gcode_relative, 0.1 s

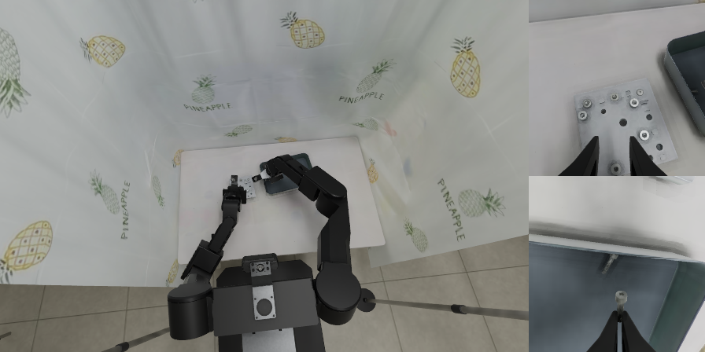R 560 -84 68, 22 7 -97, 91 33 23, 3. L 481 82 142, 74 -12 -67, -16 -99 -1, 22. Camera 30 -17 1292, 40 -2 -92, -10 -100 -2

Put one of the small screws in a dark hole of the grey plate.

T1 G91 G1 X-4.7 Y4.3 Z14.1 A3.0 B0.9 C-0.7 S0.0
T2 G91 G1 X2.8 Y-10.0 Z3.4 A-2.5 B0.0 C-4.7 S22.0
